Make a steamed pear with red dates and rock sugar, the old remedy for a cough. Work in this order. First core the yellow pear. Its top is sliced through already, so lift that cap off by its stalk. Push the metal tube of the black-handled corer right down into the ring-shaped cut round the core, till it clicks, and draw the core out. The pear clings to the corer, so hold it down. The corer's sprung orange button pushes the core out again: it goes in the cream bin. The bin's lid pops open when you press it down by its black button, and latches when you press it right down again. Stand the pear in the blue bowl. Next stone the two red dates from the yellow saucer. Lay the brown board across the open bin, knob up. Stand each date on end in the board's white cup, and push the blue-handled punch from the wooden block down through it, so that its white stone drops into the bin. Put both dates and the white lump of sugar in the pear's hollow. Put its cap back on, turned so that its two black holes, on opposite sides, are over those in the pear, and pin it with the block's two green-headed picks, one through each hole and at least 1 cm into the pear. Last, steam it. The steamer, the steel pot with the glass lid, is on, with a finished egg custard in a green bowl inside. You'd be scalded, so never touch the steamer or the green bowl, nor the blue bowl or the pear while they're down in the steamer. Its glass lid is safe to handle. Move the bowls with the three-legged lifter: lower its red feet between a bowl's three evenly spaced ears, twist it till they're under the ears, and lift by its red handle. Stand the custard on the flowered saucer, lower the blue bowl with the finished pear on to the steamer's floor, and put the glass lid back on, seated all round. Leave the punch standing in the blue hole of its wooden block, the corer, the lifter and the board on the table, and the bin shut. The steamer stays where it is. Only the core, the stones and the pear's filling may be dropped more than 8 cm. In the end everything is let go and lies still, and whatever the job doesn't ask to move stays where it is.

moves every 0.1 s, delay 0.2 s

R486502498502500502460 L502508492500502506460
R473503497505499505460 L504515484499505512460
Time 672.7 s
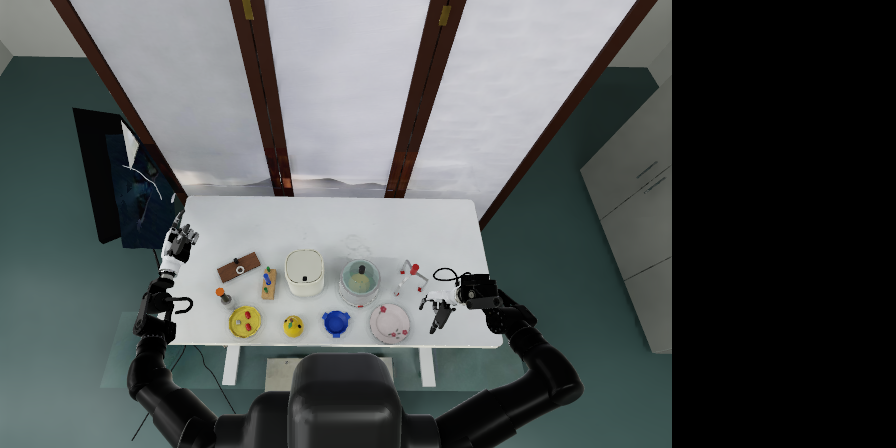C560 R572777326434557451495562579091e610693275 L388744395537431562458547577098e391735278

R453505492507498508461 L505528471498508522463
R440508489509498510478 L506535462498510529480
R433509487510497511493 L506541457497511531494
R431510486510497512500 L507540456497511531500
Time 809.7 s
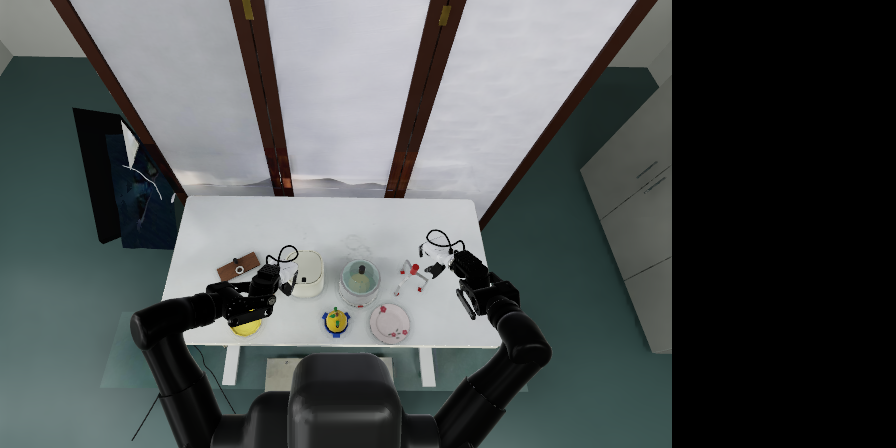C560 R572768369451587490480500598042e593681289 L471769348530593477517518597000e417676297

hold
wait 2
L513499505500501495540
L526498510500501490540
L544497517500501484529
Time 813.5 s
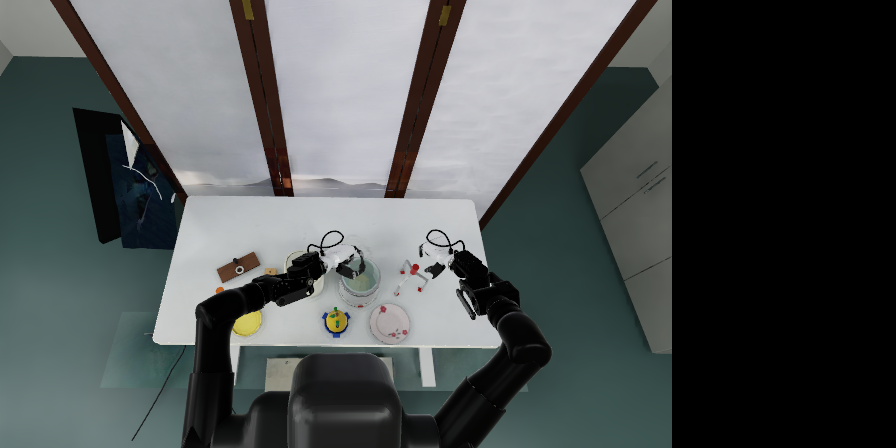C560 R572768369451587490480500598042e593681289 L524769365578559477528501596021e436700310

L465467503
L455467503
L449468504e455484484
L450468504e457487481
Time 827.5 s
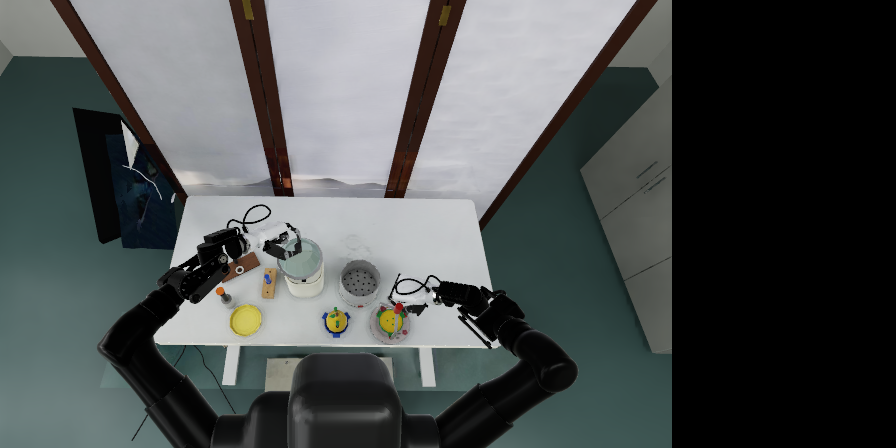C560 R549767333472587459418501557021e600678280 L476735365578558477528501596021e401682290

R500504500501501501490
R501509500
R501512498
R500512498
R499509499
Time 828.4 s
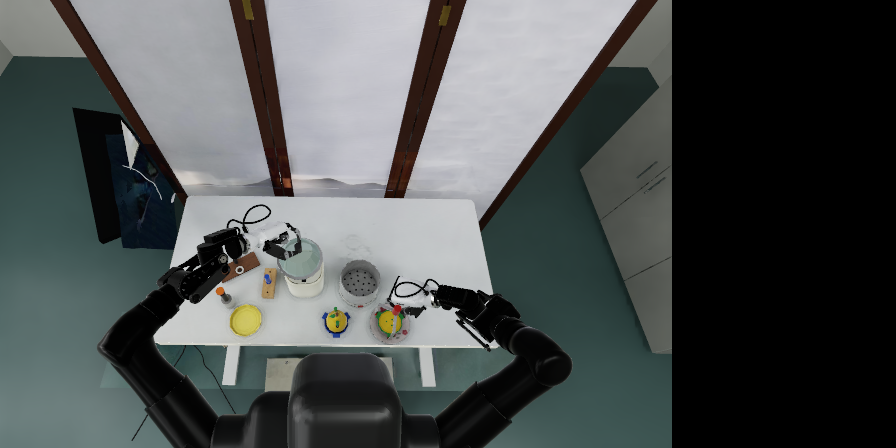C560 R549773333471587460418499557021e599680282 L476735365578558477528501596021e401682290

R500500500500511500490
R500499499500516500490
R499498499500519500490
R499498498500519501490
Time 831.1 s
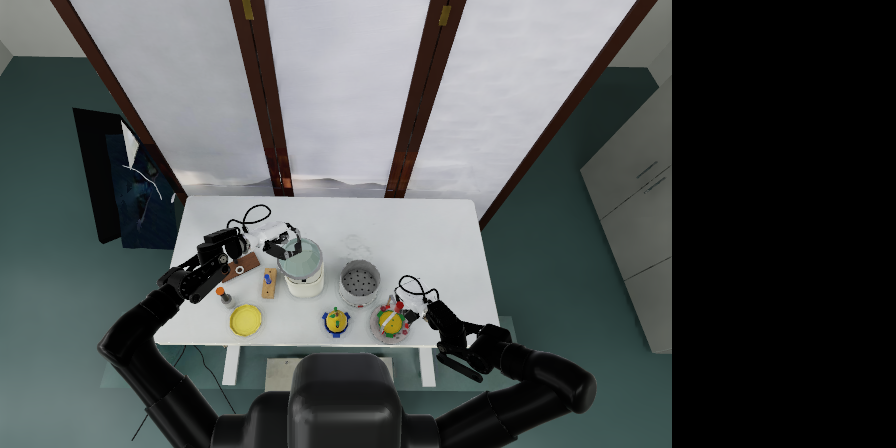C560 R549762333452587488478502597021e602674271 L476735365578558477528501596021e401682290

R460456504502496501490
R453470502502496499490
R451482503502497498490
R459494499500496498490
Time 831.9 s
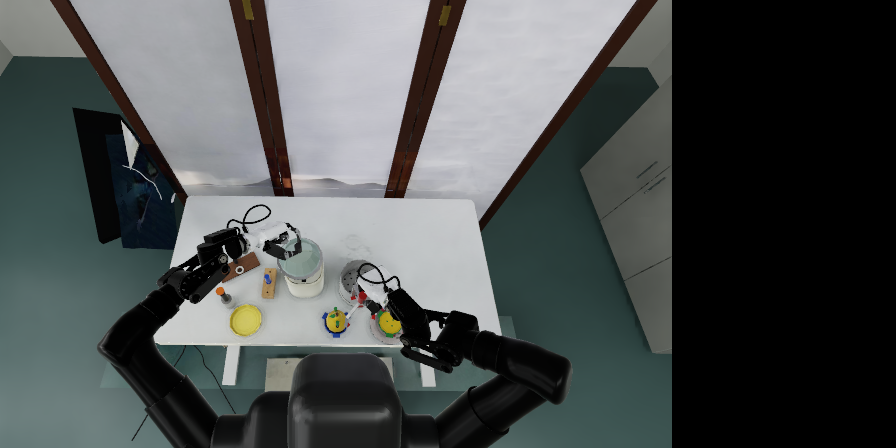C560 R519742333451586486471499596021e584661276 L476735365578558477528501596021e401682290

R468509500500497499490
R482514500e468495507
R493518500e474496504
R497524500
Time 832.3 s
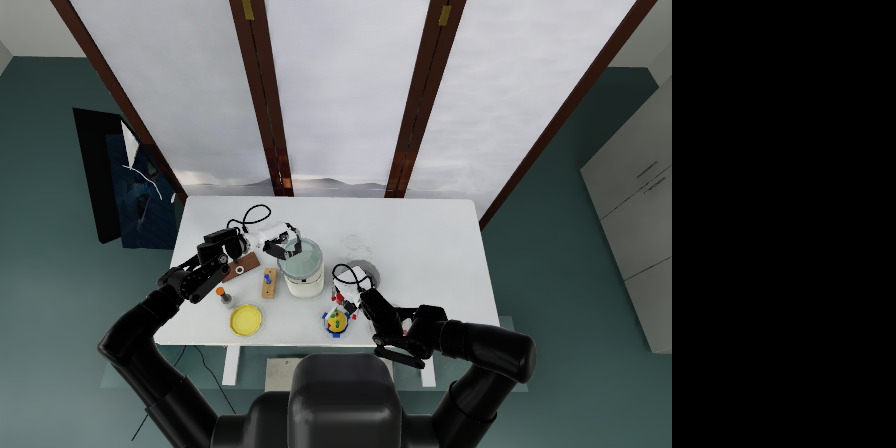C560 R505745333452586484468500595021e572660282 L476735365578558477528501596021e401682290

R498532499
R501539497
R500539497e475514519
R500532497e476511514
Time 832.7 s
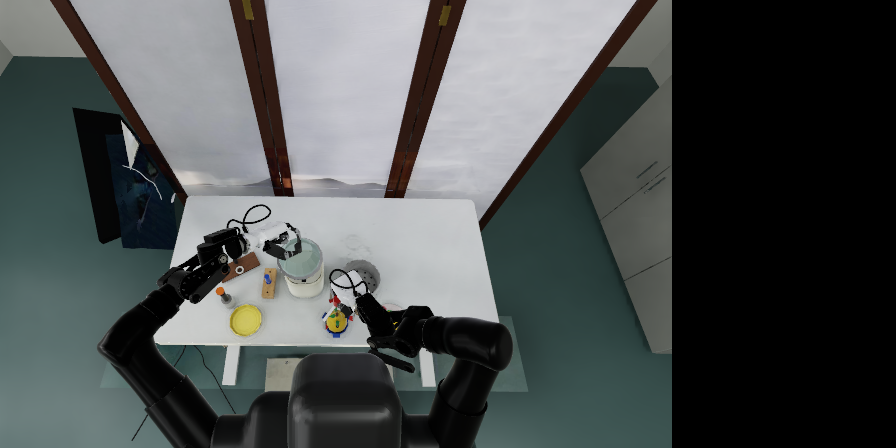C560 R504755333452586485468498595021e563661287 L476735365578558477528501596021e401682290

R498524497
R499512499
R500505500
hold
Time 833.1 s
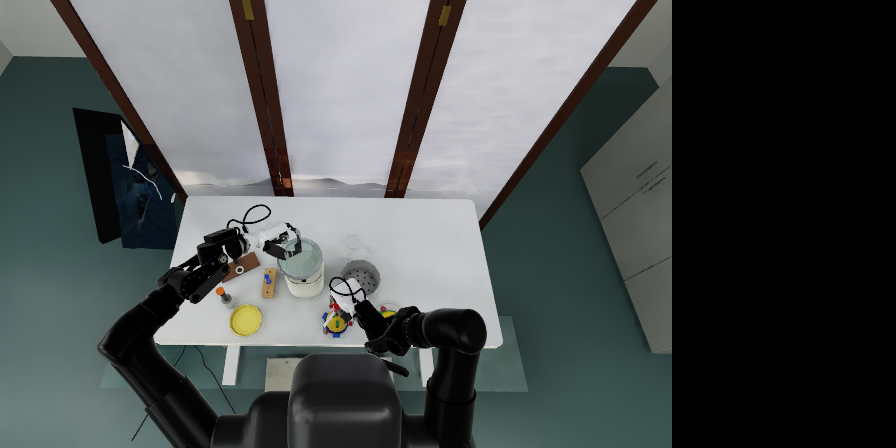C560 R504766333452587484467499595021e556666293 L476735365578558477528501596021e401682290

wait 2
R500505501501499500490
R500511501
R500515499
R500515499
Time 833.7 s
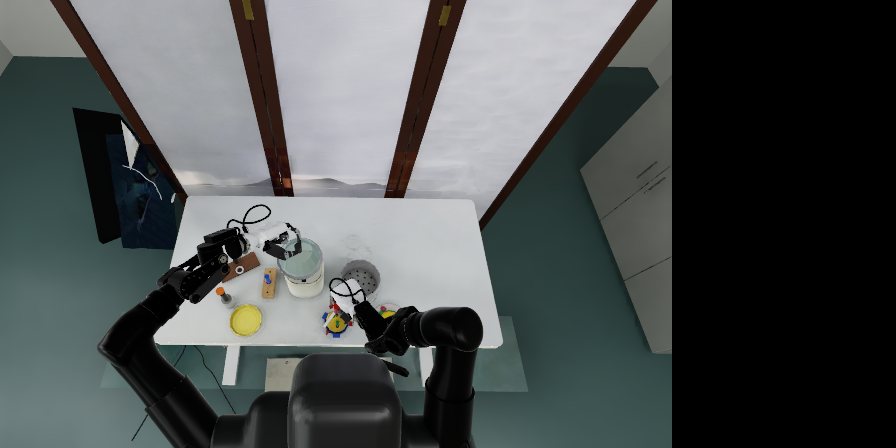C560 R504768333453587484467499594021e555667294 L476735365578558477528501596021e401682290

R500514499
R500512500
R500507500
R500503500e503504503
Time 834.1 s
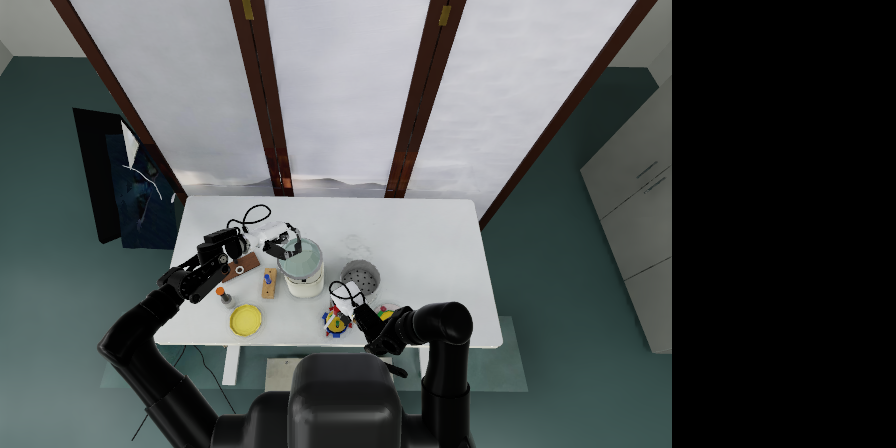C560 R504773333453587484467499594021e553671297 L476735365578558477528501596021e401682290

R500500500500494500490e510502502
R500500500500489500490
R502499502500486500490
R501499502500483501490
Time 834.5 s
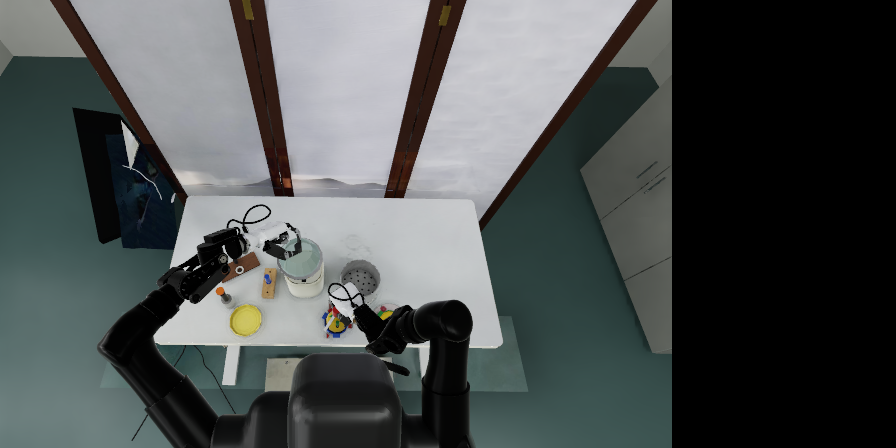C560 R503775332454587481460499592021e554672298 L476735365578558477528501596021e401682290

R501499503500482501490e525505502
R501499502500482500490e524507503
R503499503499483501490
R503499503500482501490
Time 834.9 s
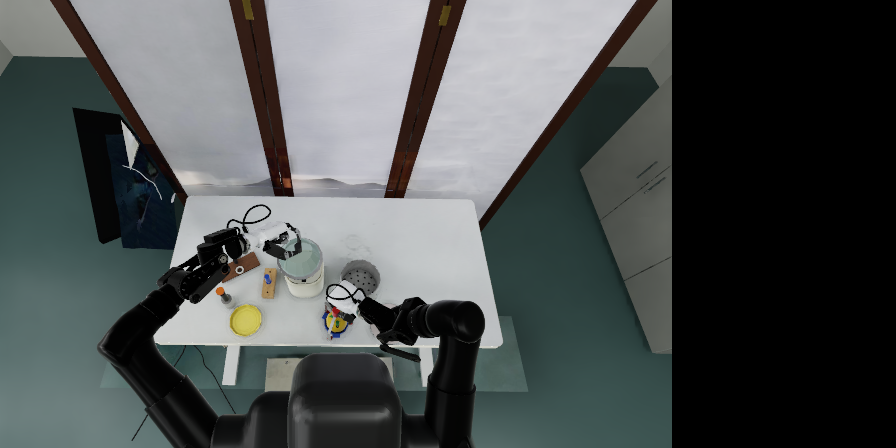C560 R503775332462587469437499577021e560673299 L476735365578558477528501596021e401682290

R502499504500482501490
R501499503500483500490
R501500503500487500490
R501500502500491500490
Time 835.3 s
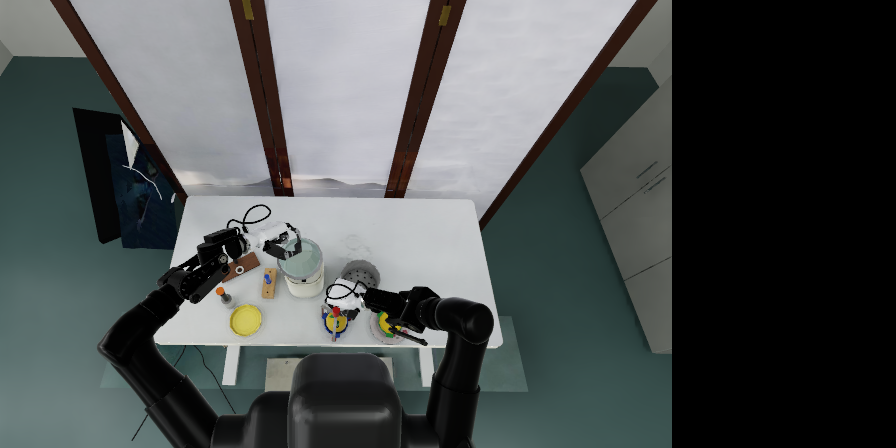C560 R503774332471587459418499557021e565676300 L476735365578558477528501596021e401682290

R502500501500496500490
hold
hold
hold
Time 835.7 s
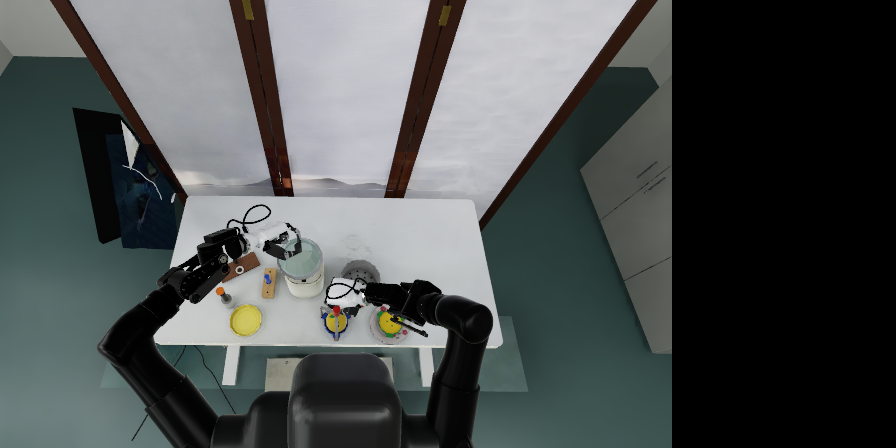C560 R503774332476587457412499547021e566677300 L476735365578558477528501596021e401682290

hold
R500495502
R500491502
R499483503
R498479503
R498473502
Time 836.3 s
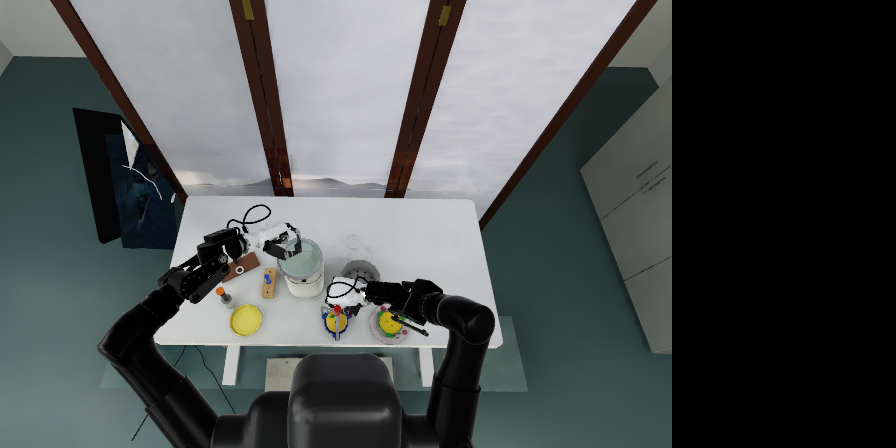C560 R504773333476587456412500547021e566676299 L476735365578558477528501596021e401682290

R498468501502501501490
R498461502502503501490
R498457502501505501490
R500453506502506501490
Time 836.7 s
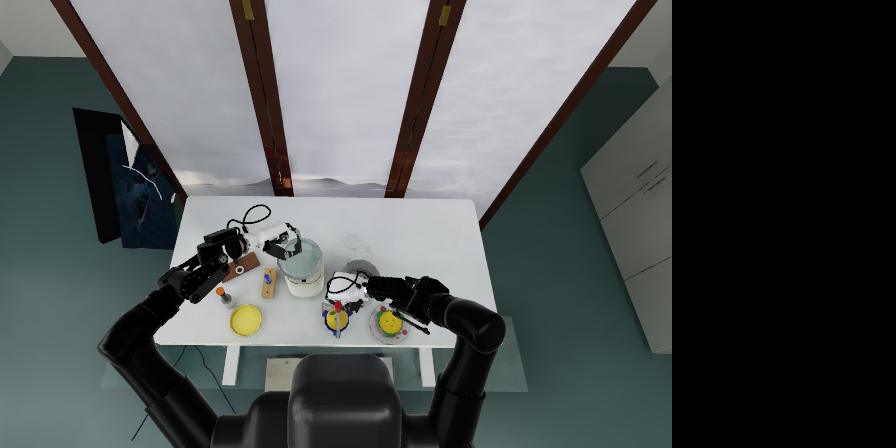C560 R504763333476587456413500549021e568670295 L476735365578558477528501596021e401682290

R503451509502507501490
R511460523502509501490
R518470536502509501490
R524483542502509500490
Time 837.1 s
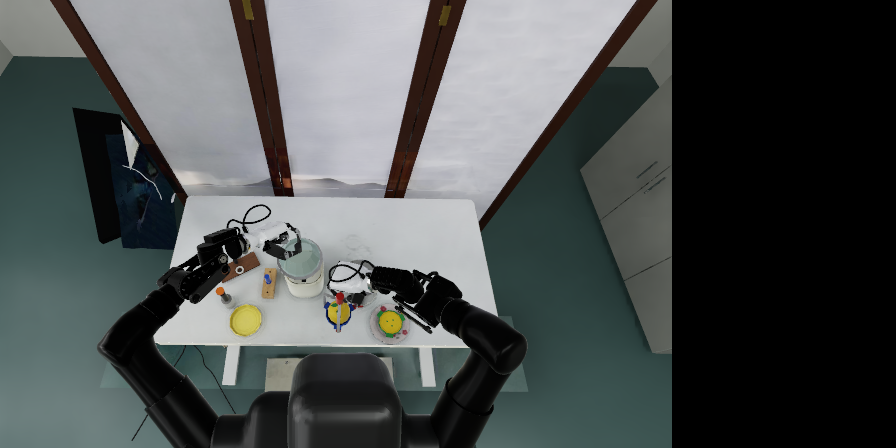C560 R506746335472586459418500557021e572663287 L476735365578558477528501596021e401682290

R525492541501508501490
R526498540500508501490
R526500541500508500490
R521501535500507500490
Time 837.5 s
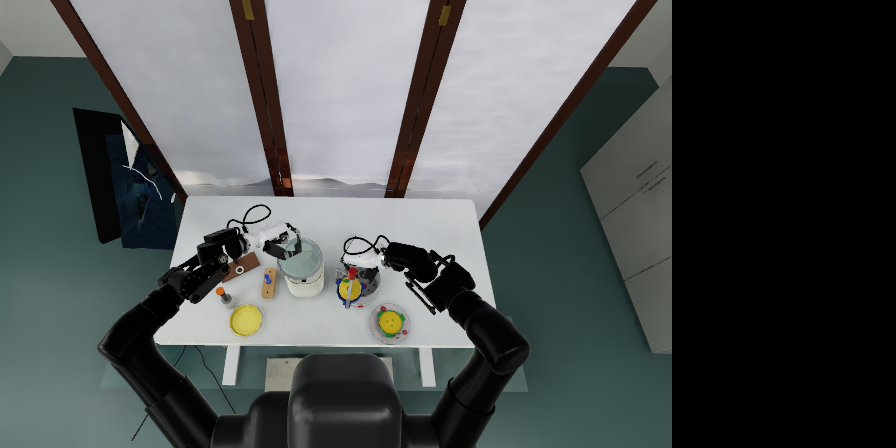C560 R515740351467587464425499566021e573664287 L476735365578558477528501596021e401682290

R516502527500505501490e505515512
R507508514e507513509
R504513506
R501509501
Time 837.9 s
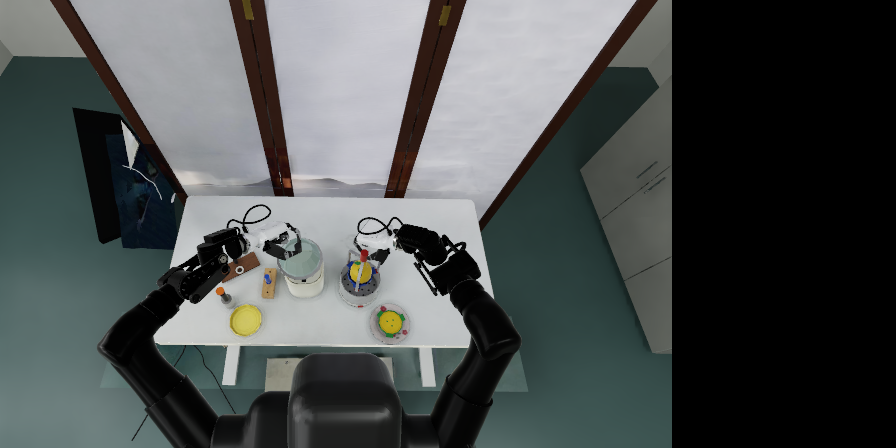C560 R523741364464587467431499572021e574669292 L476735365578558477528501596021e401682290

R498501501
R498498501
R498498501
R498498501
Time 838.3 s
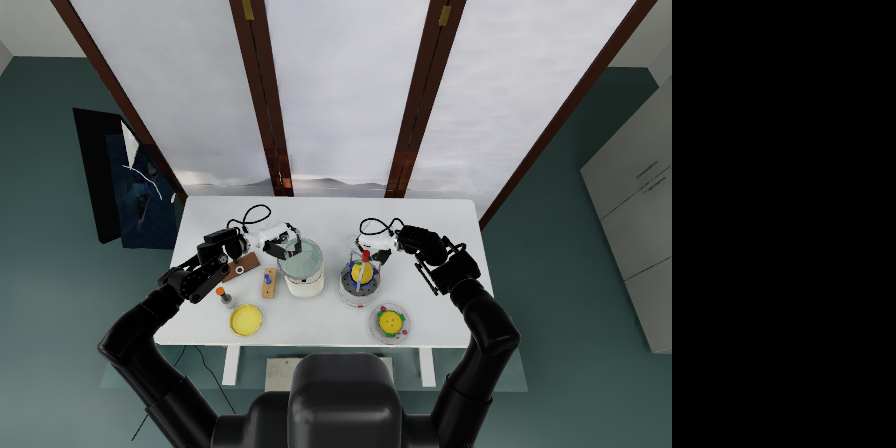C560 R524744365463587467431499573021e576672294 L476735365578558477528501596021e401682290

R498498501
R498498501
R498498500
R498499500
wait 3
Re512507500
Re524516501
R506503500e529523502
R511506501498503499490e527527502
R509507500498503500490e521525502
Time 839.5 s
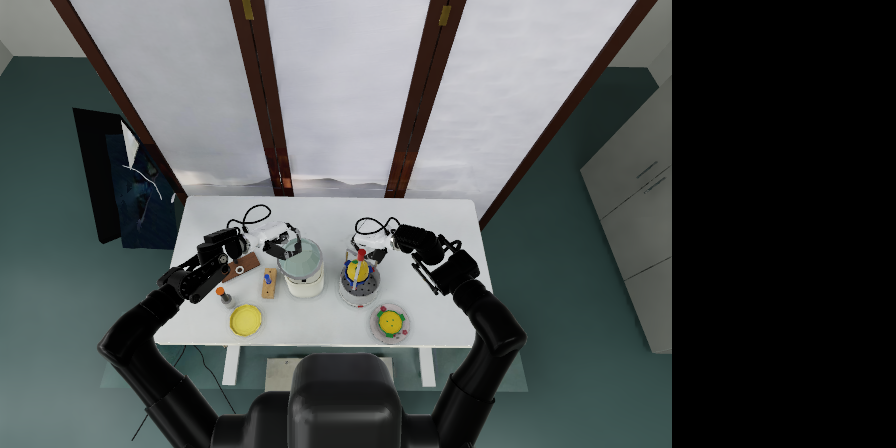C560 R521742365464587467429497571021e580675294 L476735365578558477528501596021e401682290

R509508500498503500490
R507507499
R502502499
hold
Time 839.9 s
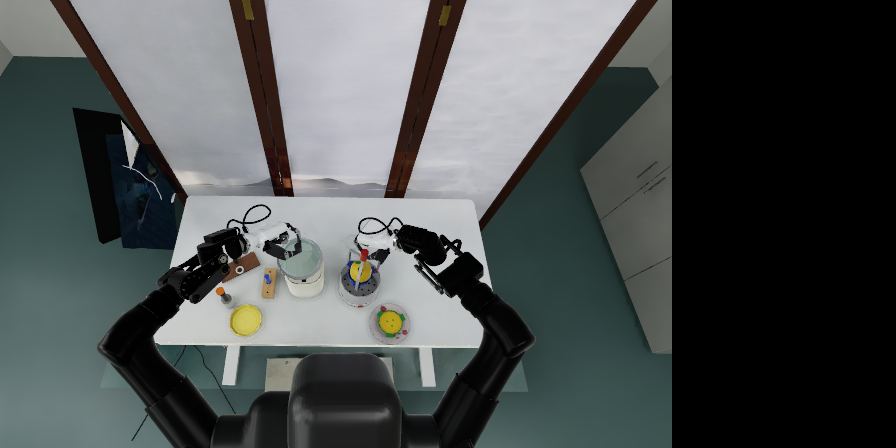C560 R523743365463587467431498573021e587683295 L476735365578558477528501596021e401682290

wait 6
R501506500
R501512501
R501515500
R500515499
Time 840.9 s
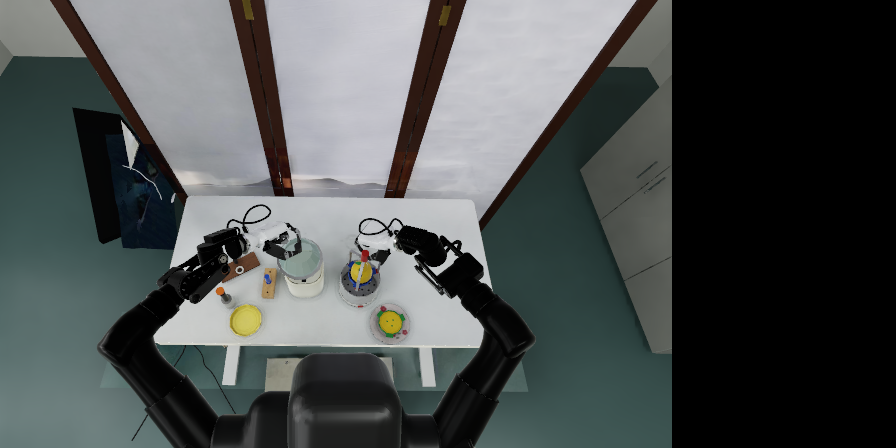C560 R524745365463587467432498573021e587683295 L476735365578558477528501596021e401682290

R499520499
R499524500
R499527498
R498527498
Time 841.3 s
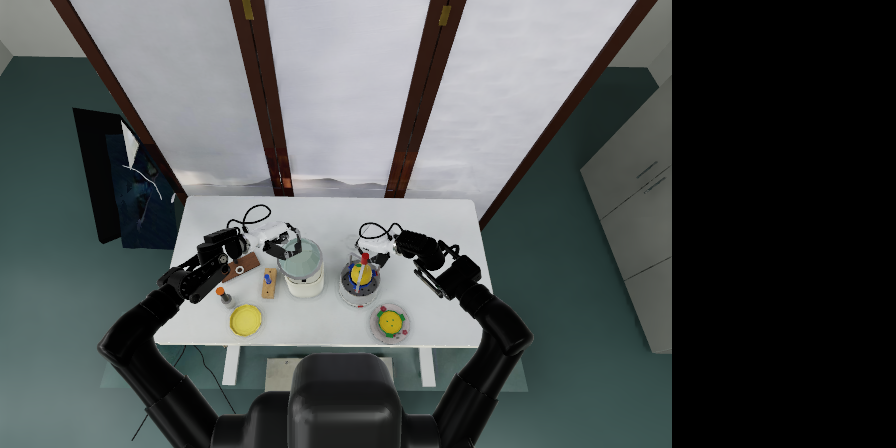C560 R524752365463587468432498573021e588686296 L476735365578558477528501596021e401682290

R498525498
R498522499
R498517499
R499514500
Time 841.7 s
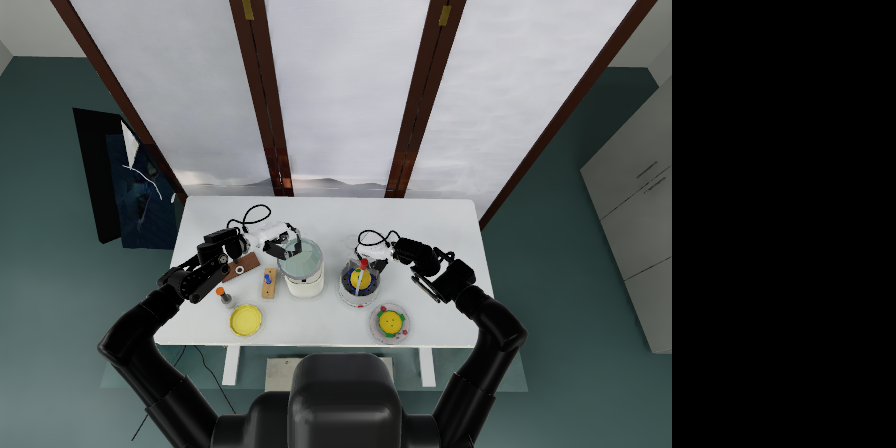C560 R524761365463587467432498573021e587690298 L476735365578558477528501596021e401682290

R499511501
R498509501
R498505501
R499503500
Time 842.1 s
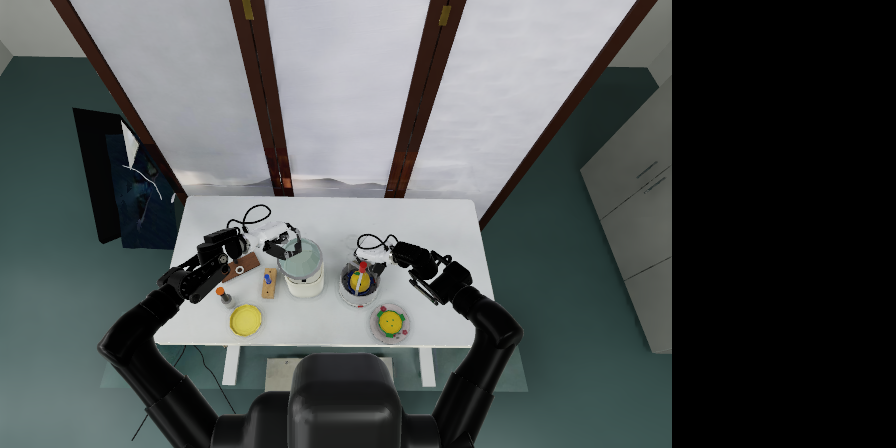C560 R524766365463587467432498573021e587693300 L476735365578558477528501596021e401682290

R499502500500505500490
R499502500500510501490
R499501498500515501490
R500500498500519500490
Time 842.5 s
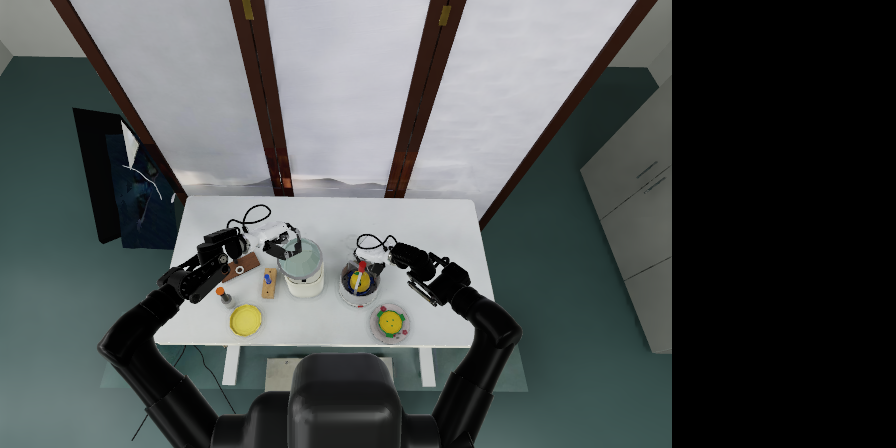C560 R523767366461587470436498577021e587693300 L476735365578558477528501596021e401682290

R500499497500519499490
R499499498500518500490
R498500498500518500490
R497500499500518500490
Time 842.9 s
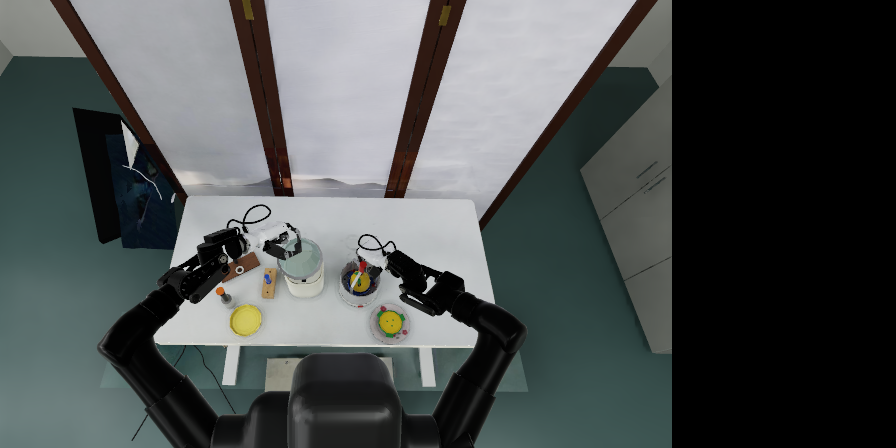C560 R524767366454587482460498591021e588692299 L476735365578558477528501596021e401682290

R496499498500517500490
R496500498500517500490
R496500498500513500490
R496500498500508499490e481486505
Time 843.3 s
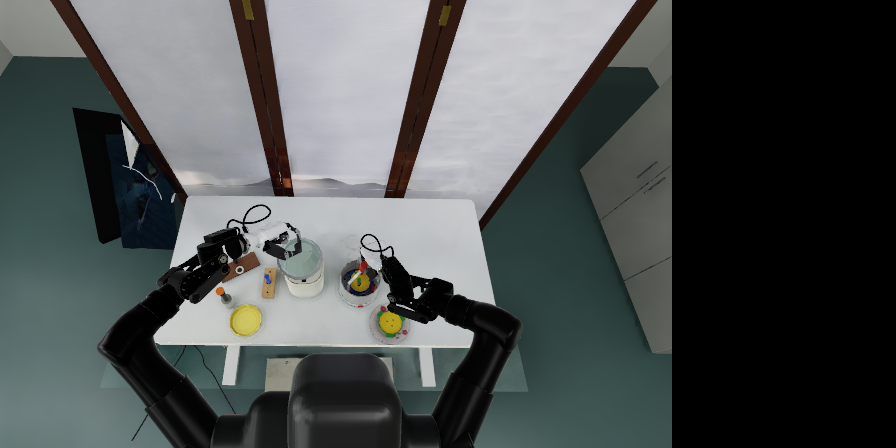C560 R525767366450587495487498599021e586692300 L476735365578558477528501596021e401682290

R496500499500503500490e485486502
R493494502
R497498500
hold
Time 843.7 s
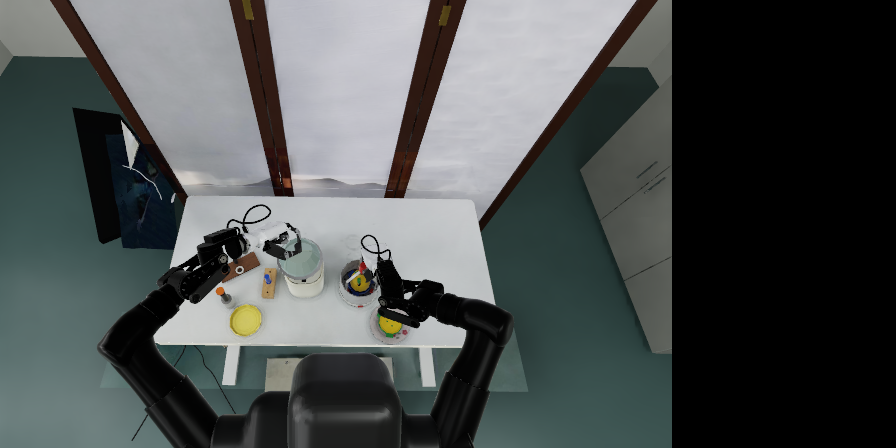C560 R524768365450587501498498600022e581689301 L476735365578558477528501596021e401682290

hold
R499494501
R499488502
R499484503
R500482503e491478494
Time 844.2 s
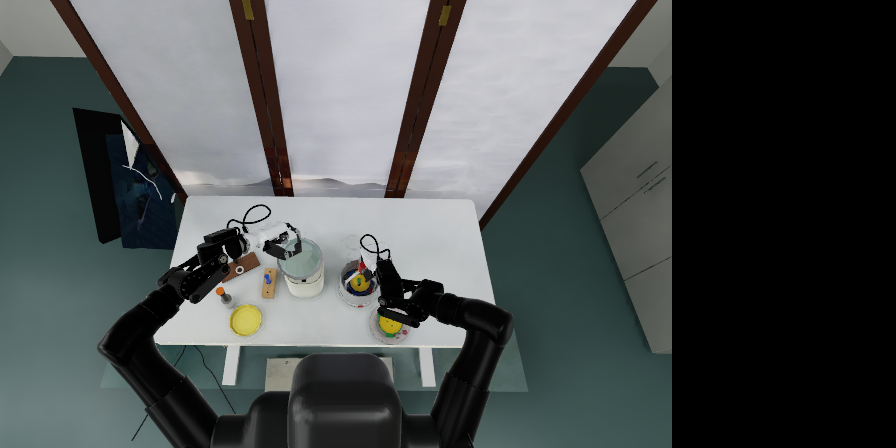C560 R524766365450587500498498600022e580687301 L476735365578558477528501596021e401682290

R500476502e489471491
R496464503
R496462502
R499464501501500499490
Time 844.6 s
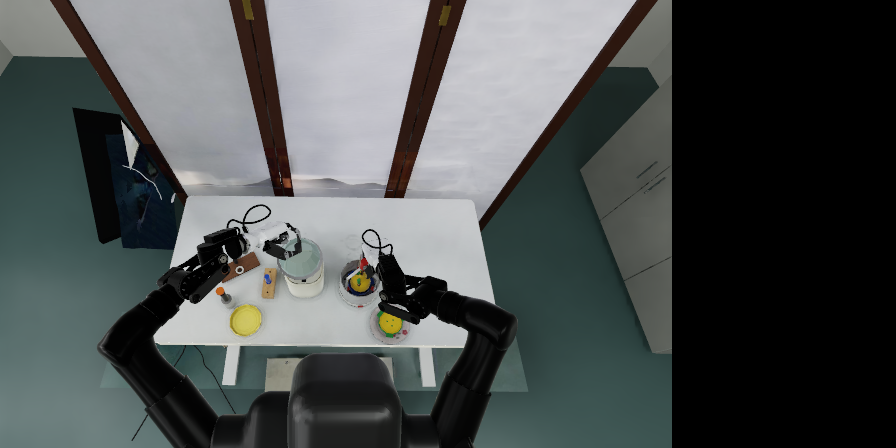C560 R524759366450587500498499600022e579680298 L476735365578558477528501596021e401682290

R500463502e491473484
R500462502e489471482
R498457503503498499490 L513505500
R500460503 L525511499
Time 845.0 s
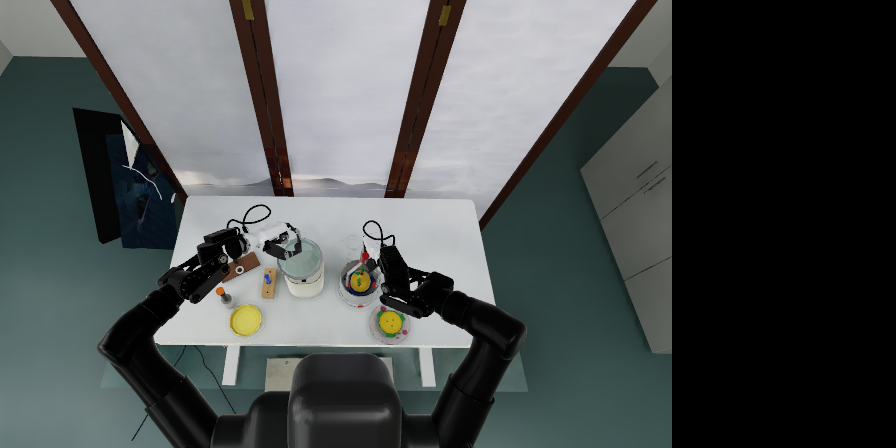C560 R525746365451587499499500600022e578672293 L476735365578558477528501596021e402682291

R520475502 L542519496
R534485502e516491481 L551524497
R552504502e524498481 L557527496
R555511502501499501490 L556527496
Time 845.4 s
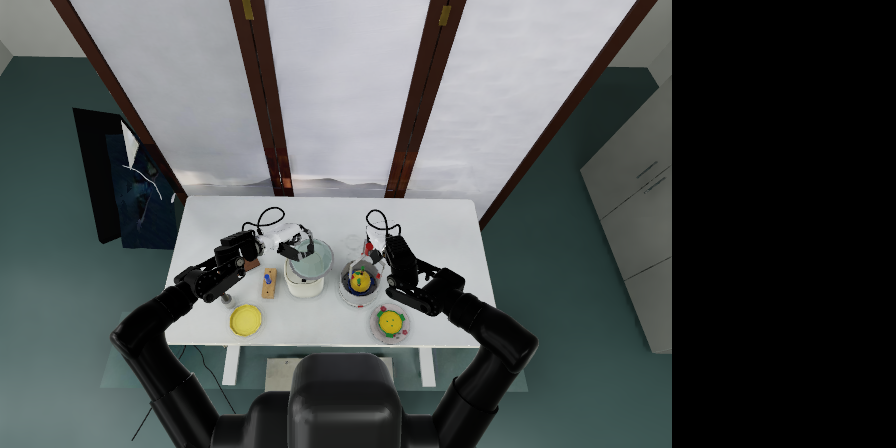C560 R529735366452588500496498600022e580667287 L488740366578558478527500596021e407684296

R553532501 L556527496
R547548501 L557526496
R540558499498500501490 L550527496
R537562499 L542529496e533526512
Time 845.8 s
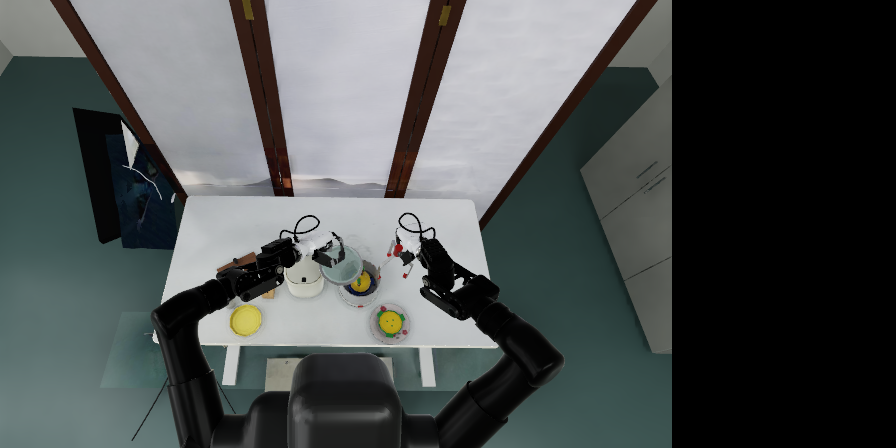C560 R550742367452588501495496600022e590670283 L510750365578558478527500596021e422689304

R532557499 L524532498e520527508
R529551498498500500490 L511533498
R519538498 L503529499
R511530498 L501525499
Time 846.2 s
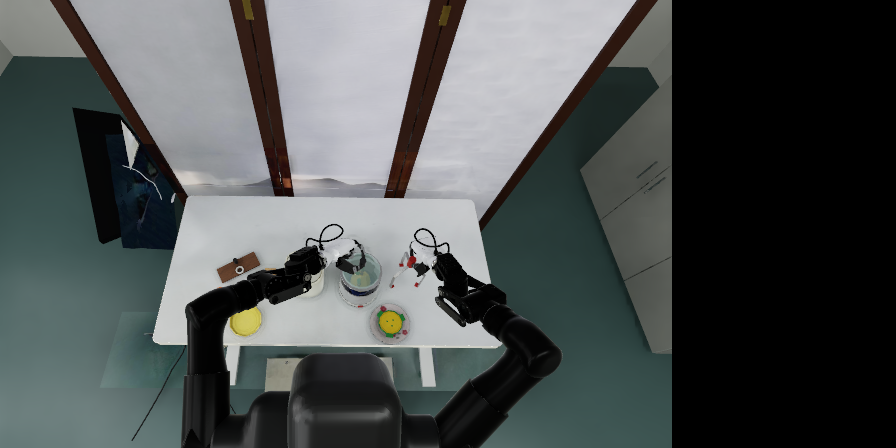C560 R563764368451587500494497600022e595679287 L524761365578558477528500596021e433698309

R503522499 L500514499
R501519499 L500505499
R500511499
R500505499
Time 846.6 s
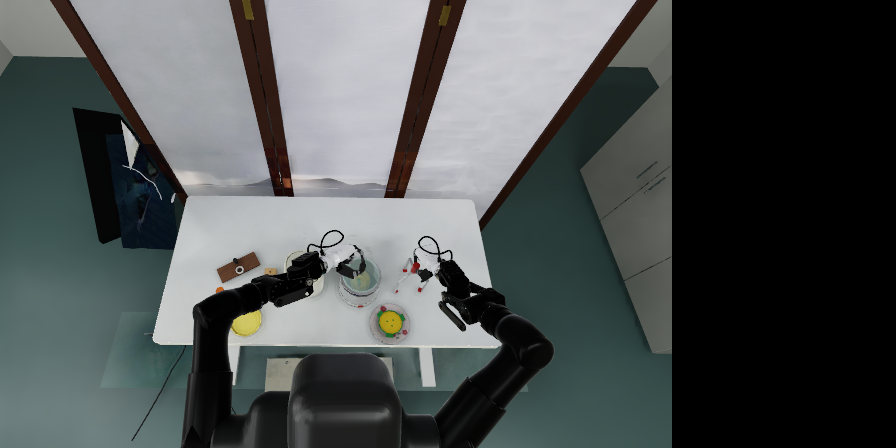C560 R568774368451587500495498600022e595685290 L524769365578558477528501596021e435703310

hold
hold
R500501500500500500531 L501505500501501499490
R500501500500500500531 L500509500502500499490
R499488501500500500518 L499511500
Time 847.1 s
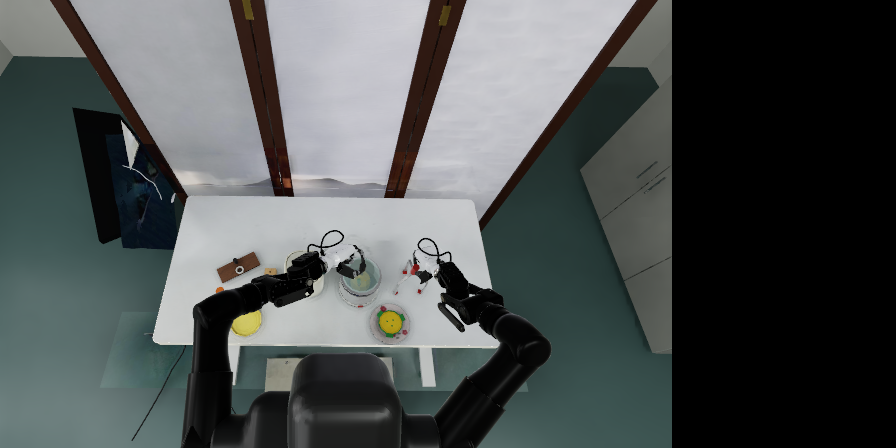C560 R568776368451587499495498600022e595686290 L525769365578558477528500596021e435703310

R499475501500499500505 L500509499
R494469486500495503500 L500508499
R490471470499491505500 L499507500
R486472453498487507500 L499504500
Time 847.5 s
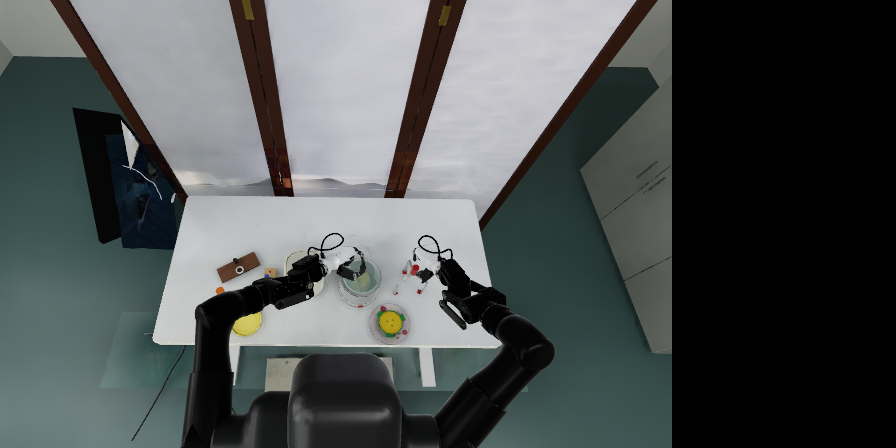C560 R567771366451587497492499600040e597683287 L525772365579558478528499596021e436705310

R482469445498484509500
R482470446498485510500
R483471452499486509500
R488479465500490507500 Le497506500
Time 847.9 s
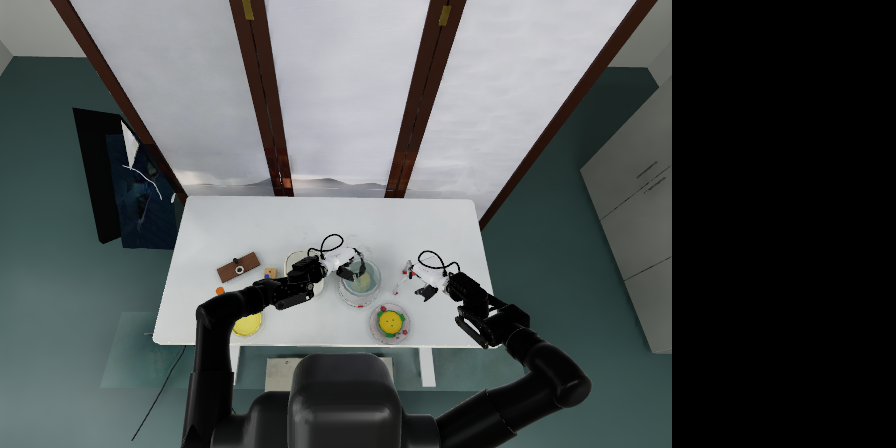C560 R560761346446582482472502596040e605679272 L525773364579558478528499596021e436706310

R492485477500494505500 Le497506500
R496493488500498503500
R498496497
hold
